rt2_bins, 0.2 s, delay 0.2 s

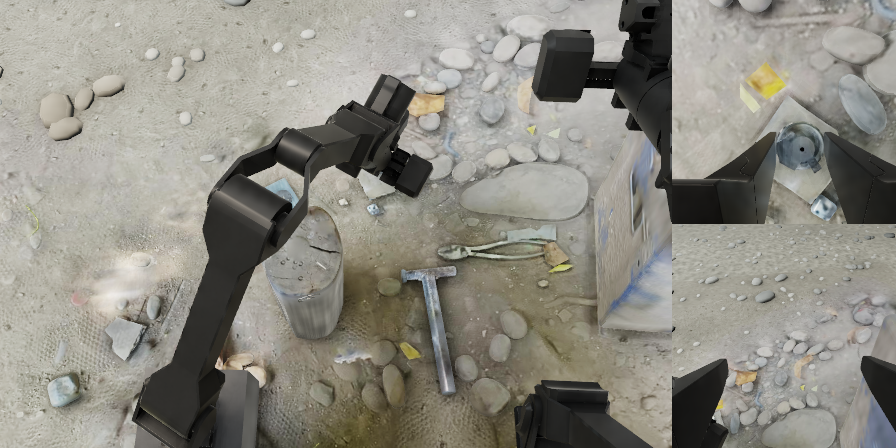R 359 -239 383, 86 -3 -51, -3 -100 1, 86. L 438 -25 -40, 34 -19 -92, -49 -87 0, 28. Camera -39 28 881, 36 2 -93, 3 -100 -1

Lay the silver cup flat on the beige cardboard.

0 128 128 128 128 128 128 0 128 128 124 130 131 128 180
